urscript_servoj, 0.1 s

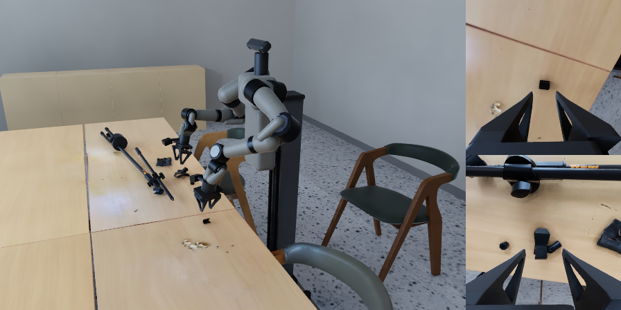R joints 33 51 30 -143 58 85 8, 336 -313 93, 26 4 -97, 20 -98 1, 65. L joints -15 75 -51 -135 9 50 -28, 334 190 71, 8 -22 -97, -94 -33 0, 40. Torso joints 690. Base. Camera 704 1616 832, -30 -89 -34, -95 32 0
servoj([0.5831, 0.8982, 0.5163, -2.4954, 1.0162, 1.4777, 0.1310]) # right
rq_move(72) # right
servoj([-0.2541, 1.3160, -0.8917, -2.3554, 0.1614, 0.8662, -0.4899]) # left
rq_move(141) # left
set_torso([0.690])
set_base([0.000, 0.000, 0.0000])

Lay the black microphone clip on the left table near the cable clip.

servoj([0.5840, 0.9105, 0.5163, -2.4912, 1.0360, 1.4707, 0.1473]) # right
servoj([-0.3357, 1.3194, -0.9659, -2.3453, 0.2052, 0.8569, -0.4719]) # left
rq_move(138) # left
